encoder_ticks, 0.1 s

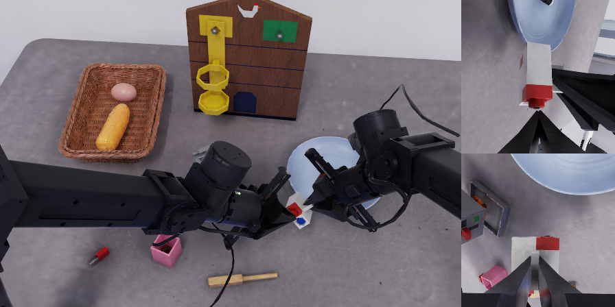R joints 17 88 59 -36 -29 53, 304 -118 100, 18 56 -81, -44 -69 -57, 6. L joints -50 99 55 8 18 -82, 267 -83 110, 27 -78 -56, 29 -49 82, 0. Camera -131 -16 743, 64 5 -77, 9 -100 0
2242,3046,2718,1635,1723,2653,6,1474,3171,2674,2134,2249,1113,0

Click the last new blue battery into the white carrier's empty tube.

2244,3047,2717,1638,1718,2654,0,1476,3176,2675,2141,2239,1117,0
